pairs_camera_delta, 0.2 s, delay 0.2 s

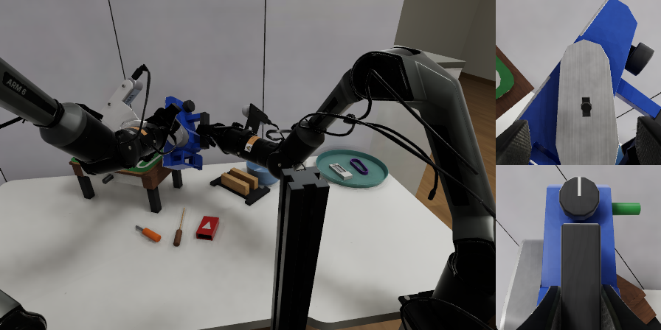R -103 -83 706, -81 -33 49, 45 18 87, 20. L -188 -75 651, 8 -25 96, 69 -68 -24, 61. Camera 498, 0 -87 -50

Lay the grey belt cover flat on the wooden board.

R: position x=+0 y=+0 z=+0 rotation rx=+0.0 ry=+0.0 rz=+0.1 grip=-20 | L: position x=+5 y=+1 z=+0 rotation rx=-0.2 ry=+0.5 rz=+0.8 grip=+1
